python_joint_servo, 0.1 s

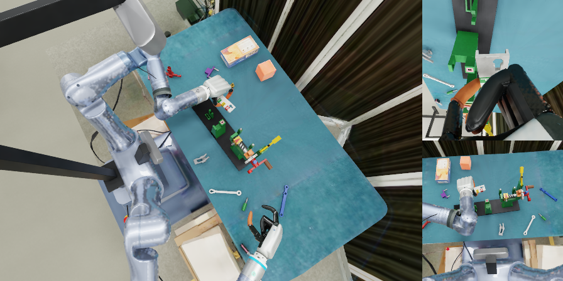R joints -28 -78 102 -91 146 50 -201, 302 -358 301, 10 100 0, 100 -10 0, 39, tips -38 91 118, -59 124 141, -43 77 79, -57 76 66, -73 78 56. L joints -79 -88 -44 -113 -23 104 64, 433 81 202, 15 -49 -86, 97 25 2, 34, tips 14 92 122, 35 127 142, 30 83 80, 44 81 69, 59 84 56. Camera 197 -224 1051, 12 20 -97, 87 -50 0
right.servo_j([-0.495, -1.361, 1.774, -1.595, 2.546, 0.871, -3.507])
right.gripper.move(0.039)
right.move_thumb(-0.038, 0.091, 0.118)
right.move_index(-0.059, 0.124, 0.141)
right.move_middle(-0.043, 0.077, 0.079)
right.move_ring(-0.057, 0.076, 0.066)
right.move_little(-0.073, 0.078, 0.056)
left.servo_j([-1.380, -1.544, -0.760, -1.970, -0.394, 1.818, 1.112])
left.gripper.move(0.034)
left.move_thumb(0.014, 0.092, 0.122)
left.move_index(0.035, 0.127, 0.142)
left.move_middle(0.030, 0.083, 0.080)
left.move_ring(0.044, 0.081, 0.069)
left.move_little(0.059, 0.084, 0.056)

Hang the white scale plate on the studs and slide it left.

right.gripper.move(0.042)
right.move_thumb(-0.038, 0.092, 0.117)
right.move_index(-0.059, 0.123, 0.141)
left.servo_j([-1.448, -1.572, -0.794, -1.921, -0.426, 1.823, 1.129])
left.gripper.move(0.000)
